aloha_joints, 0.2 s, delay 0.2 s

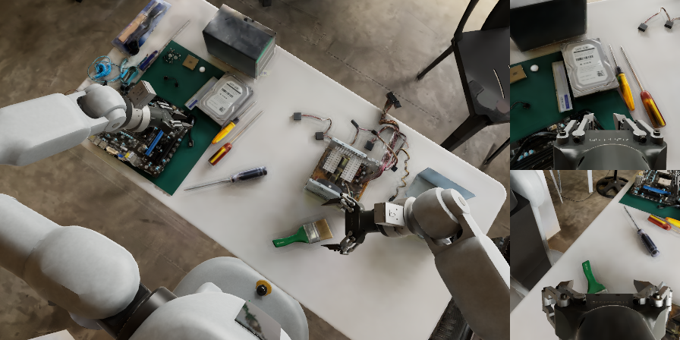R joints 7 47 -63 98 29 -10 -65, 334 -15 152, -34 54 -77, 85 53 0, 95. L joints 4 10 73 -105 -74 19 14, 374 444 76, 48 -26 -84, -37 -93 8, 32. Camera 139 45 1148, 21 15 -97, 58 -81 0
[0.078, 0.183, 1.271, -1.824, -1.295, 0.333, 0.245, 0.31, 0.127, 0.825, -1.106, 1.713, 0.511, -0.166, -1.142, 0.93]

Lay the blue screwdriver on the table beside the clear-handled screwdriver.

[0.076, 0.205, 1.276, -1.717, -1.327, 0.286, 0.273, 0.31, 0.127, 0.825, -1.106, 1.713, 0.511, -0.166, -1.142, 0.93]
